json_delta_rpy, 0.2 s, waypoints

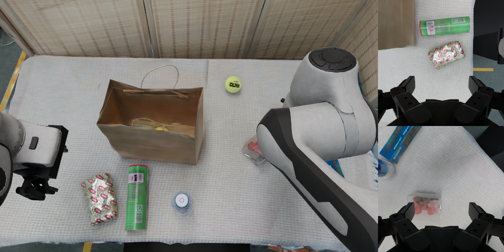R 428 -270 252, -12 -10 -99, -71 71 2, 85. L 343 284 325, -1 -5 -100, -100 4 0, 85. Camera 209 -13 906, 39 0 -92, 1 -100 1

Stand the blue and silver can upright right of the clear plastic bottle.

{"right": {"position": {"x": 57.3, "y": -77.1, "z": -32.4}, "rotation": {"roll": -2.9, "pitch": 2.3, "yaw": -0.2}}, "left": {"position": {"x": -3.5, "y": 10.9, "z": 10.0}, "rotation": {"roll": 2.8, "pitch": -0.5, "yaw": 2.5}}}
